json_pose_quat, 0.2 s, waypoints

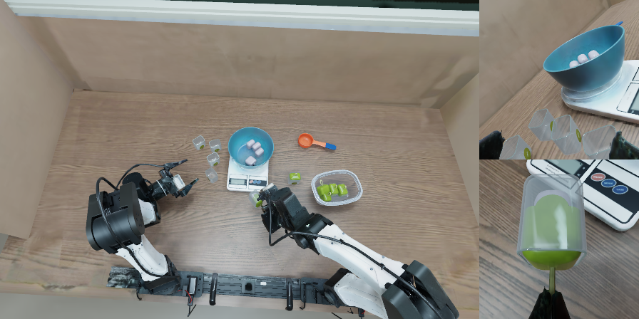R 230 -34 90, 41 47 -78, 62 -77 -14, 3. L 342 223 129, 65 -76 -8, -70 -55 -47, 68. Camera -18 32 928, 46 3 -89, 5 -100 0
{"right": {"position": [0.230, -0.034, 0.090], "rotation": [0.170, -0.899, -0.290, -0.281], "gripper": 0.003}, "left": {"position": [0.342, 0.223, 0.129], "rotation": [0.127, 0.574, -0.459, 0.666], "gripper": 0.068}}

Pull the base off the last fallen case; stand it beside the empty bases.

{"right": {"position": [0.256, -0.004, 0.126], "rotation": [0.222, -0.928, -0.191, -0.229], "gripper": 0.000}}
